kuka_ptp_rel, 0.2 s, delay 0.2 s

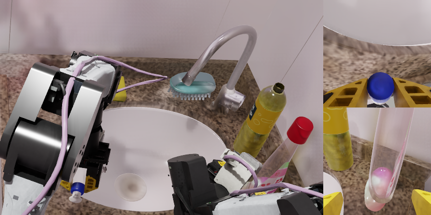R joints 16 69 8 11 73 41, 211 -296 82, 44 -87 -23, -87 -47 15, 74. L joints -27 117 83 -75 9 -6, 255 29 43, -34 1 -94, -32 -94 11, 25. Camera -250 195 856, 61 -33 -72, -22 -94 25

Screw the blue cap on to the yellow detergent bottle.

R: PTP_REL {A1 1.40, A2 -2.40, A3 0.91, A4 2.81, A5 -5.87, A6 -4.31}
R: GRIP(74.1)
L: PTP_REL {A1 1.09, A2 -0.38, A3 1.67, A4 0.39, A5 4.52, A6 -0.70}
L: GRIP(12.2)
